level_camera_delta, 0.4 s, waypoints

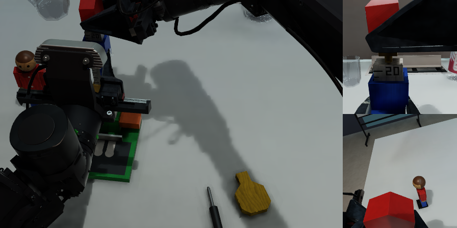R -97 391 482, -93 36 3, 13 25 96, 38. L -103 448 467, 12 -8 99, 99 0 -12, 30. Camera 623, 0 77 63, 100 0 0

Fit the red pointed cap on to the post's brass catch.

R498502500500500500462 L500500500501500499495
